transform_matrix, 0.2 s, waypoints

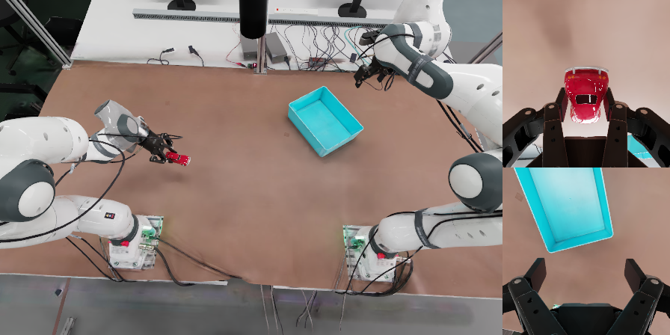R 539 -419 397, 4 -1 -100, 33 -94 3, 88. L 319 377 135, -7 -45 -89, 98 -20 2, 45. Camera -153 9 1127, 40 1 -92, 4 -100 1
right matrix: 0.944 0.328 0.044 0.539 0.329 -0.944 -0.015 -0.419 0.037 0.029 -0.999 0.397; gripper: 0.088
left matrix: 0.184 0.980 -0.071 0.319 0.874 -0.196 -0.445 0.377 -0.450 0.020 -0.893 0.135; gripper: 0.045

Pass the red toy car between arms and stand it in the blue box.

right matrix: 0.822 0.560 0.107 0.511 0.557 -0.829 0.057 -0.351 0.120 0.013 -0.993 0.386
left matrix: 0.135 0.988 -0.069 0.357 0.887 -0.152 -0.436 0.305 -0.441 -0.002 -0.898 0.171; gripper: 0.004
